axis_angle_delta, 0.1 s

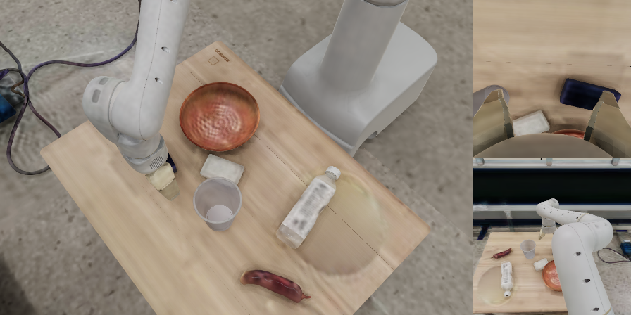R 745 -1 110, 2 1 -100, 4 -100 -1, 131. Camera 841 381 888, -30 -34 -89, -75 66 0

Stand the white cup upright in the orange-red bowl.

position: -1.4 3.7 4.7; rotation: 0.66 -0.13 -0.74 0.7; gripper: 13.0
